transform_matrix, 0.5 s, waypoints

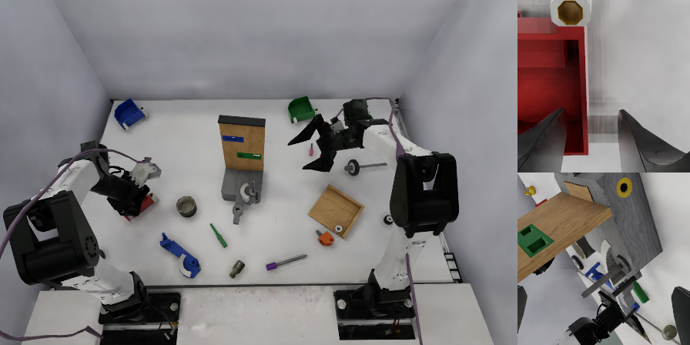R 402 -132 130, 27 74 -62, -43 -48 -76, 92. L 269 363 48, 18 -29 -94, -74 -67 6, 33. Camera -109 9 852, 53 -2 -85, -2 -100 1
right matrix: 0.863 -0.427 0.270 0.402 -0.470 -0.484 0.738 -0.132 -0.185 -0.764 -0.618 0.130; gripper: 0.092
left matrix: 0.648 -0.740 0.179 0.269 -0.685 -0.669 -0.287 0.363 0.333 0.063 -0.941 0.048; gripper: 0.033

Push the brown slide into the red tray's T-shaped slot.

right matrix: 0.862 -0.429 0.269 0.402 -0.471 -0.484 0.737 -0.132 -0.186 -0.763 -0.620 0.129; gripper: 0.093
left matrix: 0.650 -0.736 0.191 0.277 -0.691 -0.677 -0.255 0.364 0.316 0.034 -0.948 0.032; gripper: 0.031
